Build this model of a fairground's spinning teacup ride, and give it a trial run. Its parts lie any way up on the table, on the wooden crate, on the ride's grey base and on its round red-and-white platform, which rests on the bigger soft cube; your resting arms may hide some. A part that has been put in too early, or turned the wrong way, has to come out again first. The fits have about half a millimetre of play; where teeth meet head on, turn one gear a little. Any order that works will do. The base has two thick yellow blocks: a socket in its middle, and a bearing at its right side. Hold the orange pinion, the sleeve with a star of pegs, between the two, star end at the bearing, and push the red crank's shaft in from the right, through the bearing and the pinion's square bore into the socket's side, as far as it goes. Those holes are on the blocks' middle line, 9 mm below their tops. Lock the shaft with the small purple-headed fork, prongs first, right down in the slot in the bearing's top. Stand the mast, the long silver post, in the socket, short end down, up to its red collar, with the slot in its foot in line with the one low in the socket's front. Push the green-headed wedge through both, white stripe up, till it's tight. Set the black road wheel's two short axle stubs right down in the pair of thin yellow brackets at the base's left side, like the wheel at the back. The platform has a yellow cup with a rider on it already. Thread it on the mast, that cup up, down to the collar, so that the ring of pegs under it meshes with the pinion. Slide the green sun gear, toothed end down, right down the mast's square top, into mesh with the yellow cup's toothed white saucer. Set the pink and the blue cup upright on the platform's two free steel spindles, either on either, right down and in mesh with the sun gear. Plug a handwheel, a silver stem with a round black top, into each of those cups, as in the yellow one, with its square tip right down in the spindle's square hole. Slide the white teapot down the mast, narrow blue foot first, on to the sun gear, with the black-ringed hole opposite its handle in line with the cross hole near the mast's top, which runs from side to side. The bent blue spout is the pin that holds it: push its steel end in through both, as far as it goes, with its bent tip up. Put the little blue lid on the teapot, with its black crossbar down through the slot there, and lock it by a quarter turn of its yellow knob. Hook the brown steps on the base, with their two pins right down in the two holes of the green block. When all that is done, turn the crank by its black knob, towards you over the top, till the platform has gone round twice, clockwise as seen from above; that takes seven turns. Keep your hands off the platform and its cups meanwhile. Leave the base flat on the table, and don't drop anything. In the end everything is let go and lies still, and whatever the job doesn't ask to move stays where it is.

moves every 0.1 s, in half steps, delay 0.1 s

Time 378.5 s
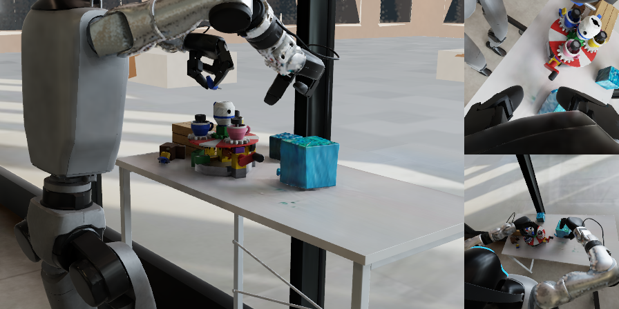C512 R520539573454574550537465586039e500494509 L486536597503585447596483479013e424508622

L545502448508448536491
L536516471514442531491
L533524487518438524491
L533528514522436513491
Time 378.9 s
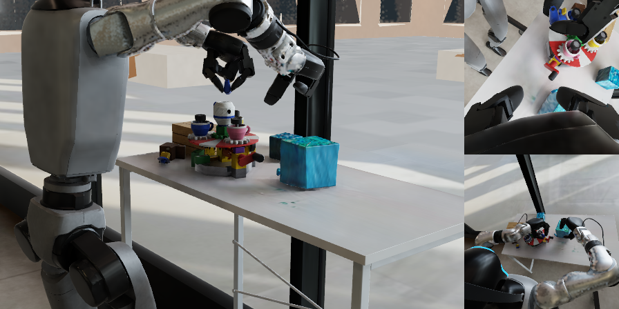C512 R520539573454574550537465586039e500494509 L494537584498588452599507509013e442506613

L533526529525440505491
L533522550526446493491
L533520559526452488491
L528518566527460485491
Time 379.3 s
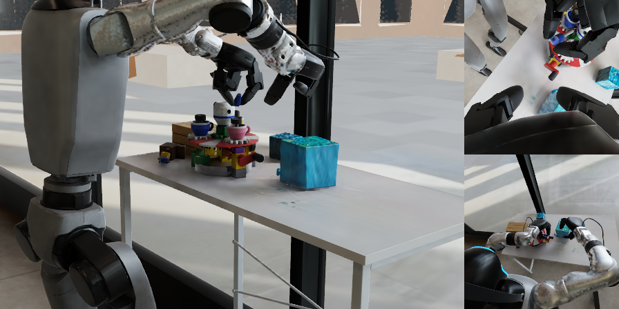C512 R520539573454574550537465586039e500494509 L500544587509594466591506540013e449509604

L524518564525466486491
L515520553519478489491
L506522540513488491491
L502518527508496493491
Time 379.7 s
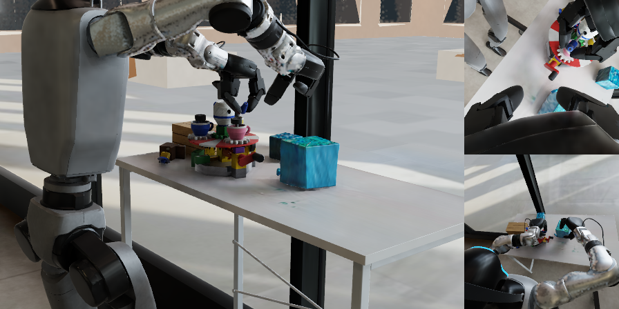C512 R520539573454574550537465586039e500494509 L502549594516596476584499553013e450514602

L503512519505500493491
L505502512505502493491
L505496506506502495491
L507492502505502496491
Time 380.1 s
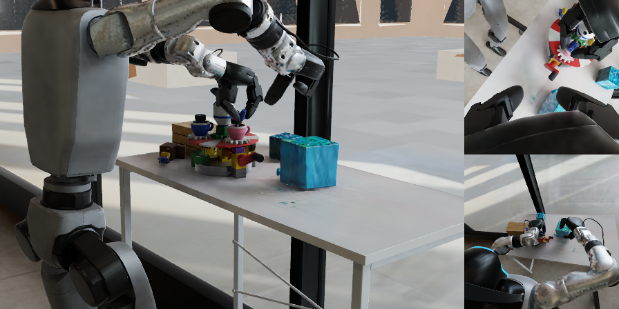C512 R520539573454574550537465586039e500494509 L501553597518596477584497555013e449517603

L505492503
L507490502503500495491
L506490500503500495491
L506492500
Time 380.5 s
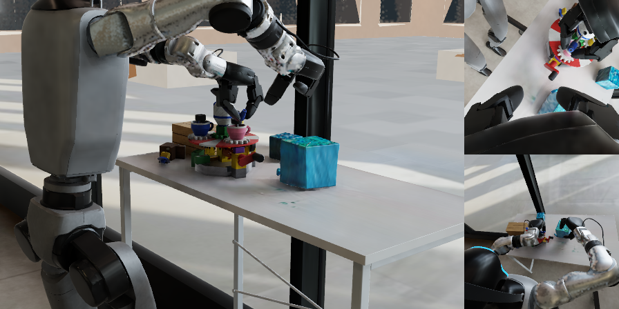C512 R520539573454574550537465586039e500494509 L502553597518596478584496554013e449517603

L503494500
hold
hold
hold
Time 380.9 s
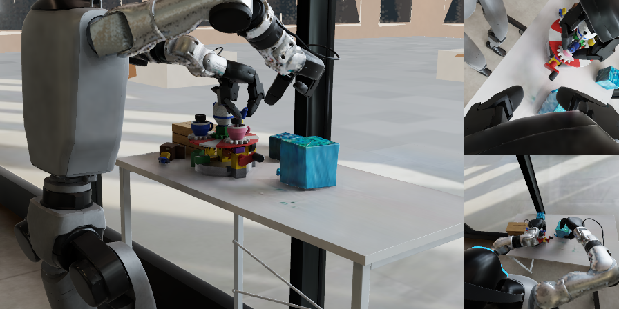C512 R520539573454574550537465586039e500494509 L502552597520596479584495554013e449517603

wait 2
L496502501503500500491
L493504504504498499491
L494504502
L497502503
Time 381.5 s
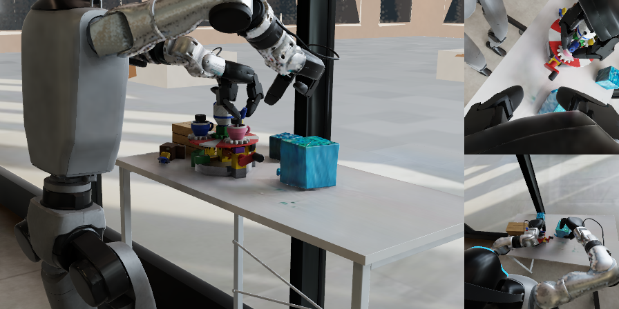C512 R520539573454574550537465586039e500494509 L501552597520596480584494554013e449517603

hold
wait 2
L498498501
L500498503500502497491
L498500504
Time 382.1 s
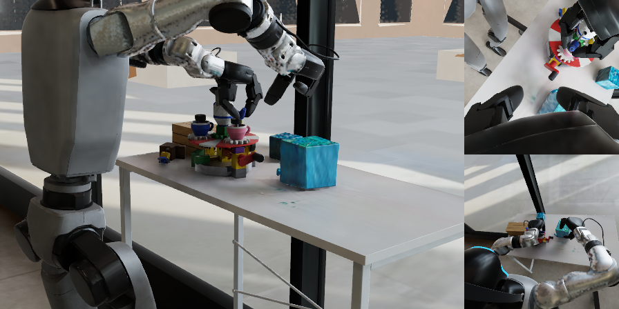C512 R520539573454574550537465586039e500494509 L501552597521596481584493555013e448518603

L497500505
L498498504
L500498506
L497500508
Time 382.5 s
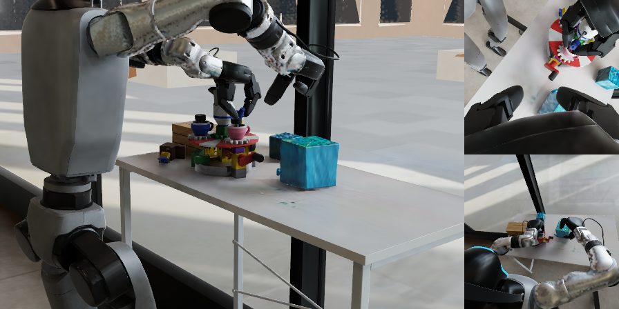C512 R520539573454574550537465586039e500494509 L500552599521596481583492554013e447518604

L495500512
L492500512
L494500511
L494500511
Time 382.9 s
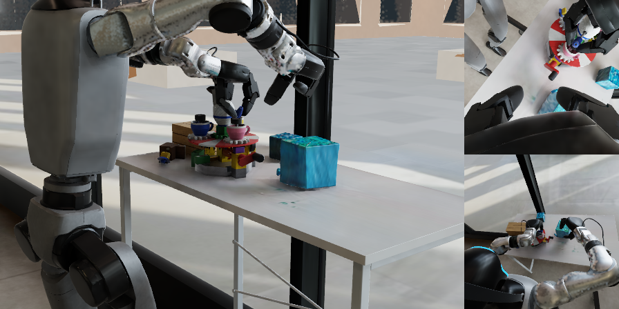C512 R520539573454574550537465586039e500494509 L500552601522596481583492555013e446518606

L495500510
L495500510
L495500507
L497500508
